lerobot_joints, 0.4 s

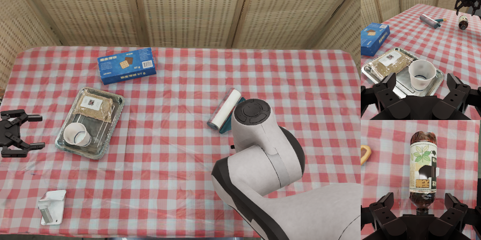R joints -22 3 30 -146 -23 136 64, 405 -232 101, -14 -27 -95, -98 -11 18, 85. L joints 38 20 5 -126 -56 101 96, 450 410 149, 30 -82 -49, -91 -40 11, 85. Camera 253 -19 860, 35 2 -94, 8 -100 1
{"right_j1.pos": -22.0, "right_j2.pos": 3.5, "right_j3.pos": 29.6, "right_j4.pos": -146.1, "right_j5.pos": -23.1, "right_j6.pos": 136.1, "right_j7.pos": 63.7, "right_grip.pos": 100, "left_j1.pos": 37.9, "left_j2.pos": 19.6, "left_j3.pos": 5.1, "left_j4.pos": -126.1, "left_j5.pos": -56.4, "left_j6.pos": 101.4, "left_j7.pos": 96.4, "left_grip.pos": 100}

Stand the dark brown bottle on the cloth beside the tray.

{"right_j1.pos": -23.0, "right_j2.pos": 1.9, "right_j3.pos": 30.4, "right_j4.pos": -147.4, "right_j5.pos": -22.7, "right_j6.pos": 136.4, "right_j7.pos": 62.9, "right_grip.pos": 100, "left_j1.pos": 37.9, "left_j2.pos": 19.6, "left_j3.pos": 5.1, "left_j4.pos": -126.1, "left_j5.pos": -56.4, "left_j6.pos": 101.4, "left_j7.pos": 96.4, "left_grip.pos": 100}
